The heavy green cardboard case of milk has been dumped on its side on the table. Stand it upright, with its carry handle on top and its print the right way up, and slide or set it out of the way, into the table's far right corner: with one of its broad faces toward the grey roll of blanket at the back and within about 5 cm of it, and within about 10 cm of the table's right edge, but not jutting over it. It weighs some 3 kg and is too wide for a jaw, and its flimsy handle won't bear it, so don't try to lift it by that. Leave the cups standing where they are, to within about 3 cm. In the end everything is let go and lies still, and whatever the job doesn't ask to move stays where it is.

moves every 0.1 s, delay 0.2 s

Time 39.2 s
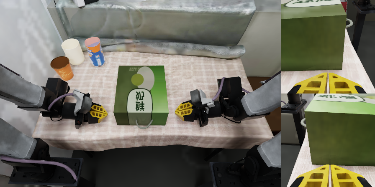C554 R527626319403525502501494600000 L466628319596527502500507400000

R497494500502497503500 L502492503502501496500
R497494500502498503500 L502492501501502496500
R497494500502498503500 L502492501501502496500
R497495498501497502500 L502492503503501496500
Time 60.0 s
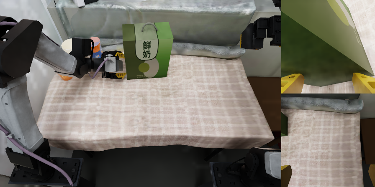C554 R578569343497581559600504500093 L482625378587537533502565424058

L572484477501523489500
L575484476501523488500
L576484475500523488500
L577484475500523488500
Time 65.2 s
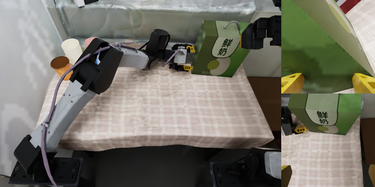C554 R578569343497581559600504500093 L554625386597521506490567426058

L535491468502505498500
L535491468502505498500
L535491468502505498500
L535491468502505498500
L528492475501504499500
L521494481501503499500
L512496488501502499500
L504498496501501500500
L495499498
L487499501500500500500
L476493498500500500536
L467484495499499501536
L459478492494496503517
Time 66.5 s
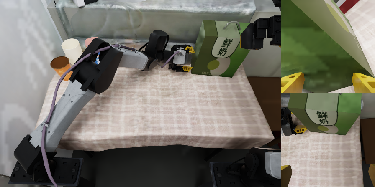C554 R578569343497581559600504500093 L553623385598519505490568428076

L454469494491492504500
L460457499489488504500
L469445504487484504500
L474441506487481503500
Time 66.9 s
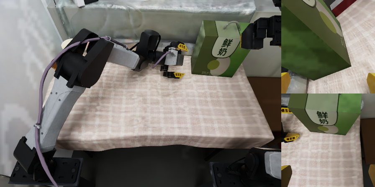C554 R578569343497581559600504500093 L541622379596527505488559420093

L473446506486479504500
L470455504485478504500
L468460502484477505500
L465462499484476505500
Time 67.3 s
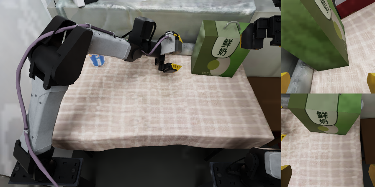C554 R578569343497581559600504500093 L534607377592535515498543410093

L463462497485476504500
L461463494486475504500
L459465492487475504500
L457470489487475504500
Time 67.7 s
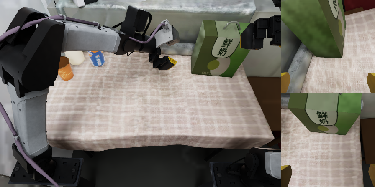C554 R578569343497581559600504500093 L525600373586544523511529405093

L455472488488475504500
L466479493492480502500
L466482493493480502500
L461487488491479504500
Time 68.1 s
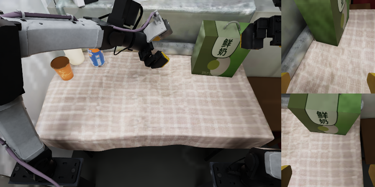C554 R578569343497581559600504500093 L514593367578553533529516406093

L464489489492482503500
L463483489494481502500
L460485485493480503500
L462489486494481503500
